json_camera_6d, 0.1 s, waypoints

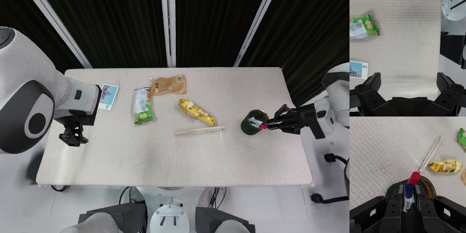R 383 31 741, -66 28 70, -59 -77 -25, 15. L -255 26 551, -1 40 92, -6 92 -39, 85. Camera 831, 0 -38 -93
{"right": {"position": [0.383, 0.031, 0.741], "rotation": [-0.474, 0.575, -0.667, -0.588, -0.771, -0.246], "gripper": 0.015}, "left": {"position": [-0.255, 0.026, 0.551], "rotation": [0.998, 0.056, -0.015, -0.057, 0.917, -0.395], "gripper": 0.085}}

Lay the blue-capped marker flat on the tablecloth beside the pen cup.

{"right": {"position": [0.389, 0.035, 0.708], "rotation": [-0.470, 0.578, -0.667, -0.593, -0.767, -0.247], "gripper": 0.000}, "left": {"position": [-0.255, 0.027, 0.551], "rotation": [0.998, 0.056, -0.015, -0.057, 0.917, -0.395], "gripper": 0.085}}
